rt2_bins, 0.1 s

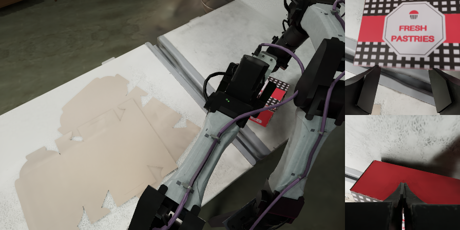R 333 -508 83, 18 5 -98, -91 -36 -18, 0. L 287 -367 124, 32 -74 -59, -92 -39 0, 78. Camera 99 -1 685, 39 -25 -89, -54 -84 0

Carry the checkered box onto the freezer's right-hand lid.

0 128 128 128 127 128 128 255 128 128 128 128 128 128 27
